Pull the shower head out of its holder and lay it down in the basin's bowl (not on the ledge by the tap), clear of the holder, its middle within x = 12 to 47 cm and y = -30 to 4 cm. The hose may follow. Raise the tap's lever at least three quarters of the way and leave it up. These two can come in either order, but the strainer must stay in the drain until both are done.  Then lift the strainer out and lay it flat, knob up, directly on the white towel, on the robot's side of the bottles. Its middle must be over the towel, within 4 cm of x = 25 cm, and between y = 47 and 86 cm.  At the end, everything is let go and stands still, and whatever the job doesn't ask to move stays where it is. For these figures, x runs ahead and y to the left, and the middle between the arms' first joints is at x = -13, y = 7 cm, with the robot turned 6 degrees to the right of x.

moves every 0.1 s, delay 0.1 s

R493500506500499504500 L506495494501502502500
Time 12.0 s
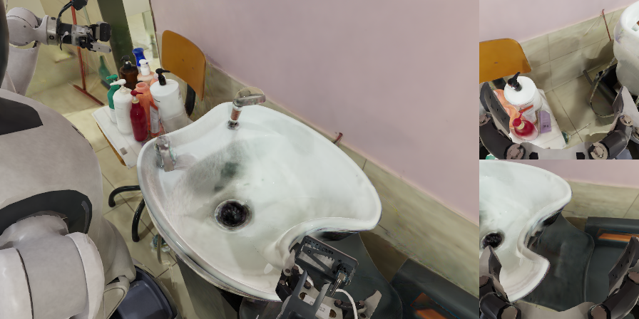C544 R537619313549534580585503447126e448657252 L407616497594523525527494404126e326653434

R487499512500497508500 L511491489502504505500
R474498524500494515500 L524483476504508509500e477466523
R464497532500492521500 L534478468505511512500e472450532
R458497537500491524500e511473484 L543481461507513514500
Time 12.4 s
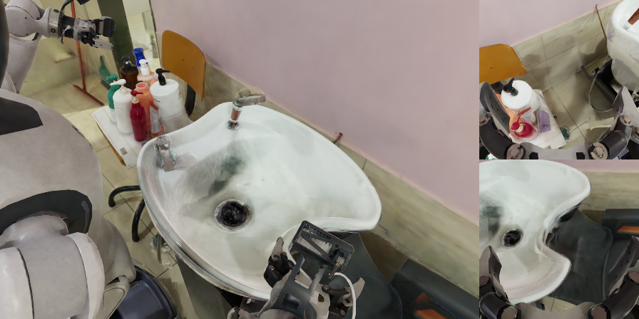C544 R528619322534542584586523454126e451653249 L416610489593532517518501402126e322643441

R456498539500490525500e513472485 L547484459508514513500
R455499540499490526500 L550489457507514510460e496440534
R454499541500490526500 L551494458507514507460e499436529
R454499541500490526500 L552506460506513505460
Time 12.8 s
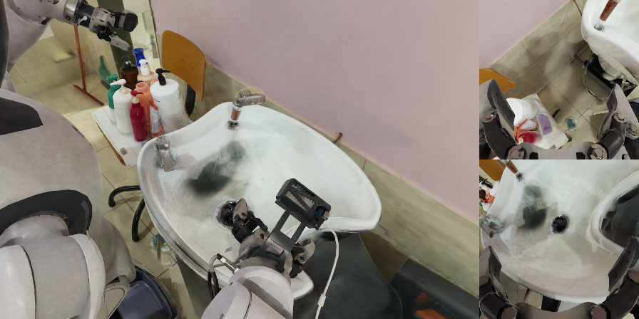C544 R511618339505548588576555466126e458643245 L436603473590543503498512401095e319620454

R455499540500490526500 L552513461506512502475
R455499540500489526500 L552521463505511499487
R454501541500489526500 L551526465504511497500
R453507542499490526500 L549534469503510495500
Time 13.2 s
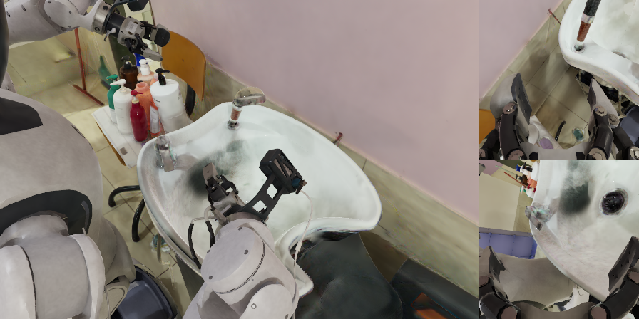C544 R493617356474542587553581477126e466634245 L459607457592538491482520404070e325594461

R451513542499490527500 L547539472503509494500
R453519539499490525500 L543541475502508495500
R456523535499491522500 L541539476502507495500
R464523528499493518500 L534530480502506495500
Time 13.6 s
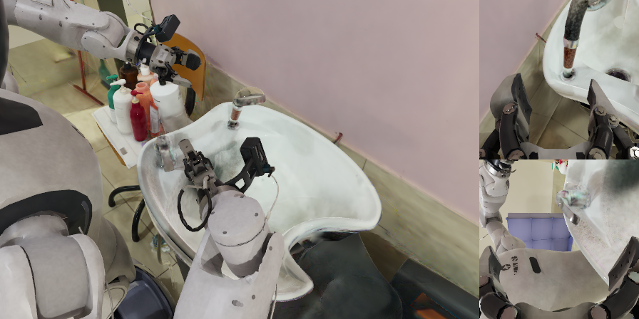C544 R475623373451527583524596484126e475622247 L478619447594528482474526407070e342572463

R470523522498494514500 L528525482501505496500
R479518515498496510500 L520516489501503496500
R485514510498497507500 L514512491501503498500
R493507505499499503500 L507506497
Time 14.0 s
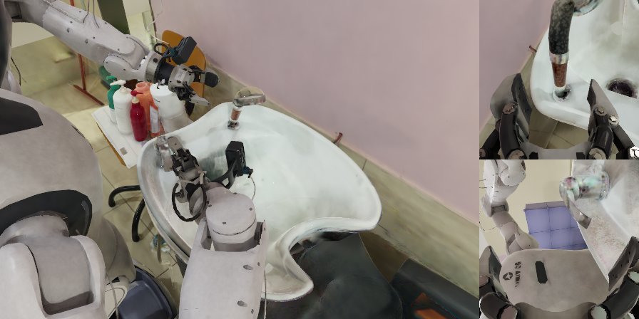C544 R465629380442519579510598484126e481611250 L486627441594523477470529409070e356569465

R498504501 L503501499
hold
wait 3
R493504509 L507502499
R486508519 L513504498
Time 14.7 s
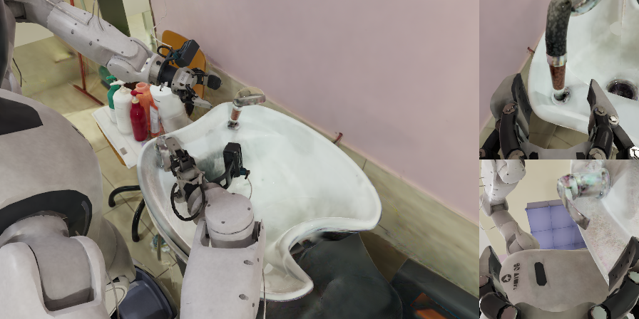C544 R465630382443519580510598484126e484607254 L488627440594523476470529409070e361569465

R479509524 L524507495
R479508527 L531509493
R483503521 L530509492
R488500514 L527509494
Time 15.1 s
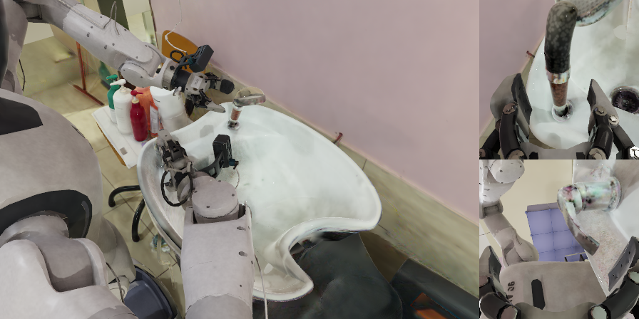C544 R457633392442519579510598483126e491597263 L499630438594523476470529409070e371569465

R495491506 L520506496
R498487501 L513504497
R500482500 L506501499
R500480501 L502500500
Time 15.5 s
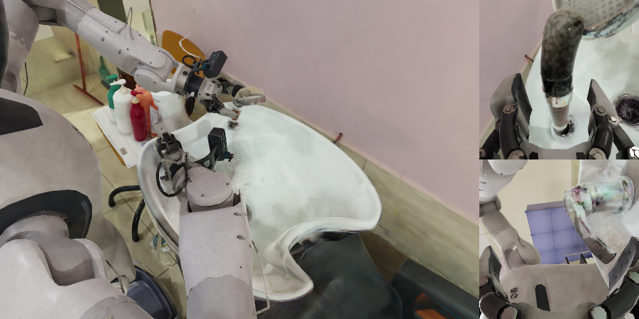C544 R456629393442520579510598482126e492594266 L504632436594523476470529409070e378570464

R499478502 L501500501500500499460
R499477502 L501500500500500499460
R499481502 L500500500500500500460
R499484503 L500500500500500500462
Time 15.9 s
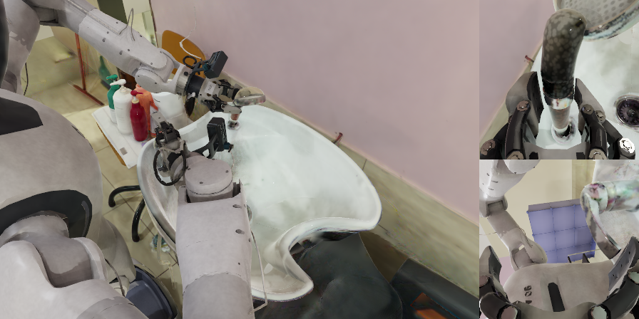C544 R456622394442520579509598482126e491592265 L504632436594523476470529409035e378571464

R499489503 L500500501500500500466
R499492502 L500499500500500500466
R500495501 L500499500500500500466
R500496501
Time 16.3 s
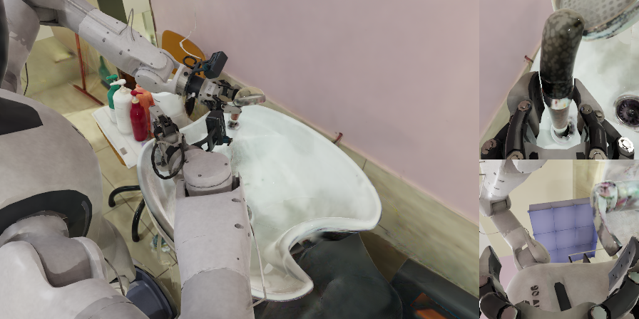C544 R456620394442520579510598483126e491591265 L504632436594523476470529409035e378571464

R500496501
R500496501
R500497500
hold
hold
